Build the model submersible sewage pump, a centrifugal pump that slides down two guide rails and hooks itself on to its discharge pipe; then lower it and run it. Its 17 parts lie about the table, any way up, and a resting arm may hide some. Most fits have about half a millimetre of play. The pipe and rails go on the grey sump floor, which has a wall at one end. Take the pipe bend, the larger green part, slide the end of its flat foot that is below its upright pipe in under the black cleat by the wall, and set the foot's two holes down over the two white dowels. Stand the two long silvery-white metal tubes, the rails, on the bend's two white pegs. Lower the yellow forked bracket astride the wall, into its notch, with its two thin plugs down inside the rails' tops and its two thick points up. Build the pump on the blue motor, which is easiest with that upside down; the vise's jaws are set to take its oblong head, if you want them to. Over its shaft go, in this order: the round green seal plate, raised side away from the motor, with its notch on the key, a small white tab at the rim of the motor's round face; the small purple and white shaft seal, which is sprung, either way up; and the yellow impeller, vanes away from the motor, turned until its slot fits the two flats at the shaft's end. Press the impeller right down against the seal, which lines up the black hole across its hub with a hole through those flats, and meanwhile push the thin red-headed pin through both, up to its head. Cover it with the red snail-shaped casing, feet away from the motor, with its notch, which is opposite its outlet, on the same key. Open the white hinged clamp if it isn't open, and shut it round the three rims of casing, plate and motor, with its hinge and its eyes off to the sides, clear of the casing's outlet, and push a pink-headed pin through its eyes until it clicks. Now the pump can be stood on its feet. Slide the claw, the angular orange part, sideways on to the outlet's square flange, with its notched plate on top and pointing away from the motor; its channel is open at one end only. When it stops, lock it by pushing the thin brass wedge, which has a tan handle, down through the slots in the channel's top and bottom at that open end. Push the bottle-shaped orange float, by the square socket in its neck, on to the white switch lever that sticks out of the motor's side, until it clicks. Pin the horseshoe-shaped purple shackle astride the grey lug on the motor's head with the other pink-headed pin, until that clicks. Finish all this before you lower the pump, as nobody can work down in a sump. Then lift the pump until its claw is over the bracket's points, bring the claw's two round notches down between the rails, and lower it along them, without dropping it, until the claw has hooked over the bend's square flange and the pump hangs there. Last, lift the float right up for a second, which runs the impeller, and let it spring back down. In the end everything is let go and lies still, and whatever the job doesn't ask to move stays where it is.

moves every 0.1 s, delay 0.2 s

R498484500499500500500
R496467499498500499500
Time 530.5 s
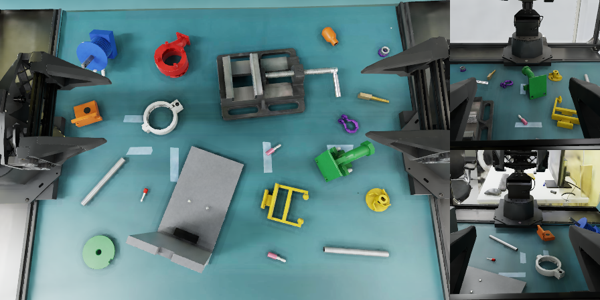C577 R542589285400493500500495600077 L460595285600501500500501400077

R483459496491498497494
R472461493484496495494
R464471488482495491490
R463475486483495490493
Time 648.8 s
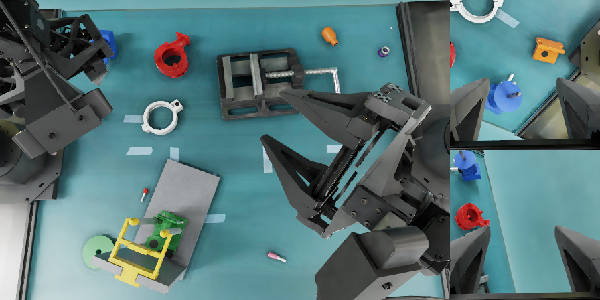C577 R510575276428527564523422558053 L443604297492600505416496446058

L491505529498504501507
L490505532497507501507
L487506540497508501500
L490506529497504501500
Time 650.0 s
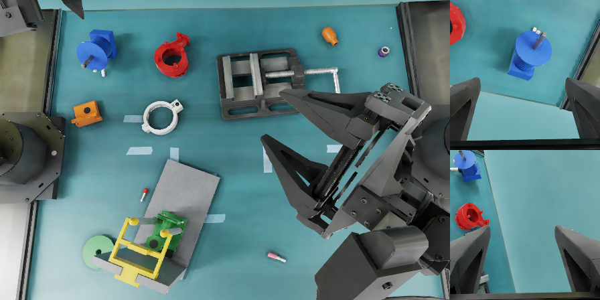C577 R510575276428527564523422558053 L431607328497600502403498475071

L493528520495504501500
L494535519495508501500
L492542523495509501500
L493531516495505501500
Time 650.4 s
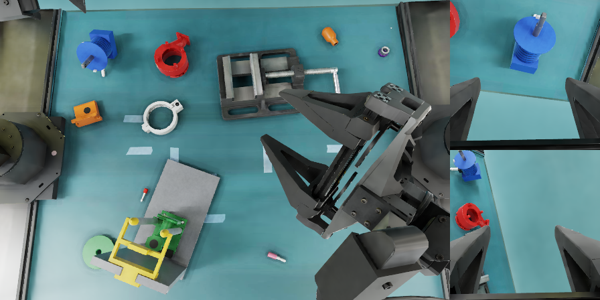C577 R510575276428527564523422558053 L428613337498600500401498486071

L494533513495505501500
L494539513495507501500
L494545516495508500500
L494535511495504501500
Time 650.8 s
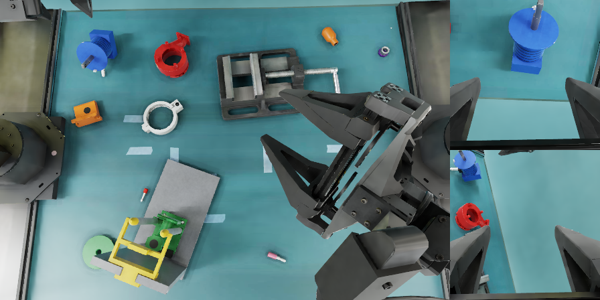C577 R510575276428527565523422558053 L426623342499600498400499497071

L495531509495503501500
L495531506495504501500
L495531507495504501500
L494527506496503501500
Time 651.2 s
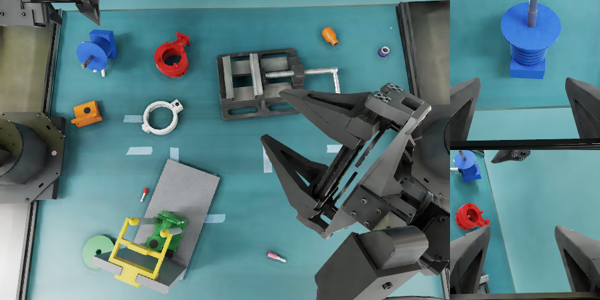C577 R510575276428527564523422558053 L425633346499600496400500506071

L495522504496502501500
L496520502496500501500
L496518500496499501500
L496518499496498501500
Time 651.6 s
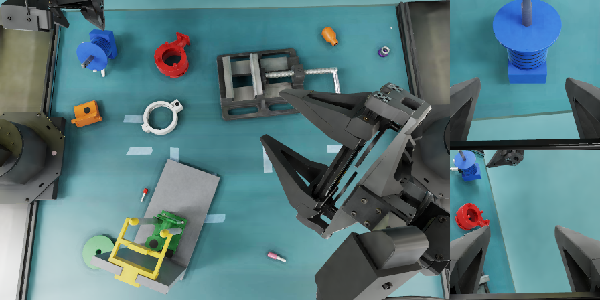C577 R510575276428527564523422558053 L425639348500600496401500511071

L496517499497498502500
L496518500497498502500
L496517500497498502500
L496515499496498502500
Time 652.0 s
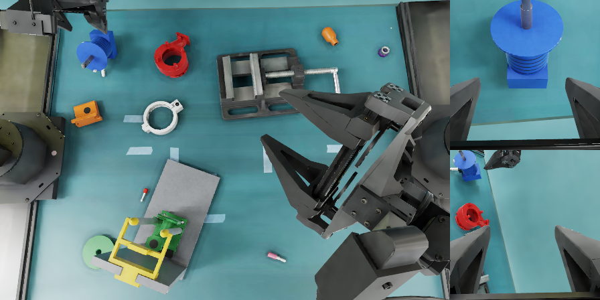C577 R510575276428527565523422558053 L425642348500600495401501512071

L496511499497498502500
L496510499497498502500
L496509499497498501500
L496508499497498501500
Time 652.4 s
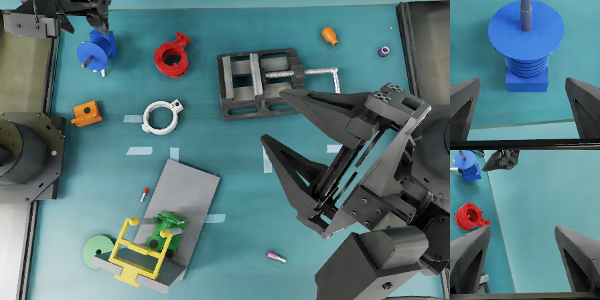C577 R510575276428527565523422558053 L425644348500600495401501512071

L496508499497498501500
L497507500497499501500
L498504500
hold
